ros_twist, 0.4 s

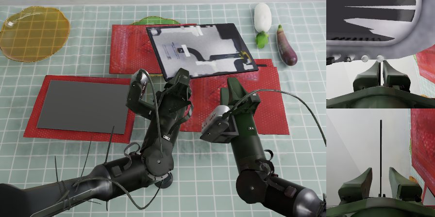R 323 -130 252, 99 15 -3, -7 26 -96, 32. L 339 -26 278, 95 -27 -15, -7 27 -96, 5. Camera -8 1 813, 45 2 -89, 1 -100 -2

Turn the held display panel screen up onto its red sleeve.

right_twist: {linear: {x: 0.031, y: 0.007, z: -0.005}, angular: {x: -0.01, y: -0.01, z: 0.01}}
right_gripper: {position: 0.031}
left_twist: {linear: {x: 0.000, y: 0.000, z: 0.000}, angular: {x: 0.02, y: 0.00, z: 0.01}}
left_gripper: {position: 0.000}
